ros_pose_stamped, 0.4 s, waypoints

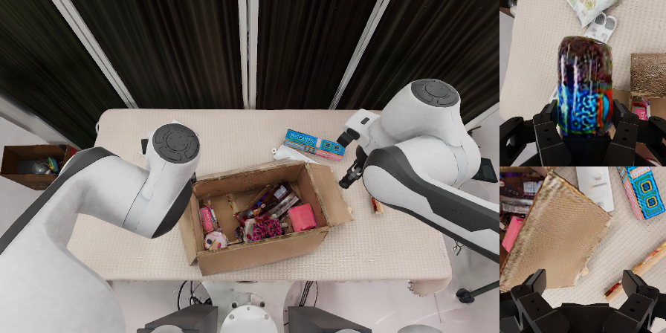R 460 -245 202, -2 3 -100, 72 -69 -4, 85. L 406 252 210, 9 35 -93, 28 -91 -31, 56. Camera 190 28 862, 40 1 -92, 2 -100 0
right_pose: {position: {x: 0.4602, y: -0.2453, z: 0.2020}, orientation: {x: -0.920, y: -0.391, z: 0.004, w: 0.019}}
right_gripper: {position: 0.0850}
left_pose: {position: {x: 0.4061, y: 0.2524, z: 0.2105}, orientation: {x: -0.974, y: -0.133, z: -0.071, w: 0.168}}
left_gripper: {position: 0.0560}

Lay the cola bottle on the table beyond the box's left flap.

right_pose: {position: {x: 0.4263, y: -0.1663, z: 0.1988}, orientation: {x: -0.818, y: -0.566, z: 0.096, w: 0.029}}
right_gripper: {position: 0.0847}
left_pose: {position: {x: 0.4229, y: 0.3349, z: 0.1816}, orientation: {x: -0.976, y: -0.115, z: -0.074, w: 0.167}}
left_gripper: {position: 0.0162}
